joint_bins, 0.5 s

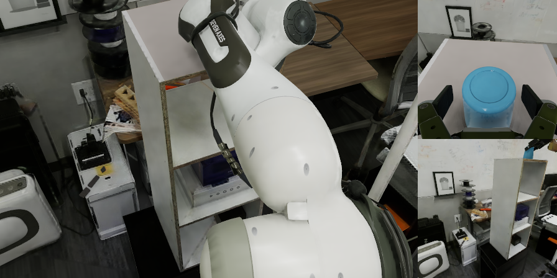R joints -6 -10 -7 -117 51 157 -62, 671 -139 359, 86 14 -50, 16 -99 0, 88. Camera -146 148 942, 62 -22 -75, -33 -94 0

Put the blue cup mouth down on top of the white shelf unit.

122 95 125 98 124 121 125 255
